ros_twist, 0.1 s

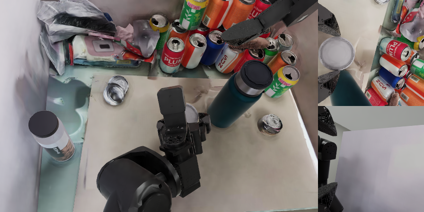R 386 55 475, -46 89 6, 11 12 -99, 92. L 408 32 99, 67 -27 -69, -1 -93 36, 71. Camera 154 203 706, 42 -15 -89, -7 -99 14

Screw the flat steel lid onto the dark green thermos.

right_twist: {linear: {x: 0.000, y: 0.000, z: 0.000}, angular: {x: 0.00, y: 0.00, z: 0.00}}
right_gripper: {position: 0.092}
left_twist: {linear: {x: 0.017, y: 0.071, z: 0.332}, angular: {x: -0.59, y: -0.98, z: 0.23}}
left_gripper: {position: 0.031}
